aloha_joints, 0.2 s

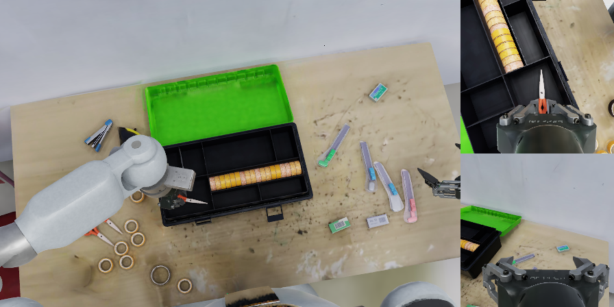R joints -108 65 85 112 15 -27 -65, 301 -468 255, 76 30 -57, 36 -93 -2, 102. L joints 15 -45 54 -103 6 35 66, 347 94 89, -8 -20 -98, -92 38 0, 15. Camera 95 28 1340, 26 -5 -96, -19 -98 0
[0.254, -0.781, 0.936, -1.793, 0.102, 0.604, 1.152, 0.14, -1.886, 1.128, 1.491, 1.957, 0.268, -0.467, -1.142, 1.00]

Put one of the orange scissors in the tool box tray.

[0.257, -0.785, 0.938, -1.786, 0.105, 0.600, 1.147, 0.00, -1.886, 1.128, 1.491, 1.957, 0.268, -0.467, -1.142, 1.00]
